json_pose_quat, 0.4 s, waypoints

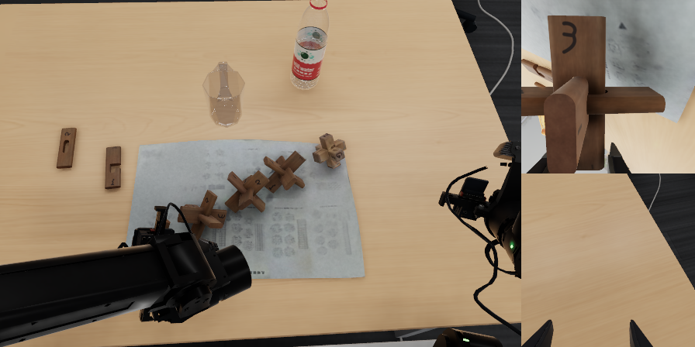R 246 -379 158, 73 -28 -62, -31 -95 6, 45. L 204 169 74, 59 45 -67, -80 22 -56, 28. Camera -1 4 704, 46 -5 -88, -5 -100 3
{"right": {"position": [0.246, -0.379, 0.158], "rotation": [0.095, 0.891, -0.131, 0.425], "gripper": 0.045}, "left": {"position": [0.204, 0.169, 0.074], "rotation": [0.406, -0.624, 0.666, -0.040], "gripper": 0.028}}

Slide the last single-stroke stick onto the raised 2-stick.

{"right": {"position": [0.203, -0.379, 0.142], "rotation": [0.073, 0.905, -0.171, 0.383], "gripper": 0.046}, "left": {"rotation": [0.407, -0.624, 0.666, -0.040], "gripper": 0.000}}
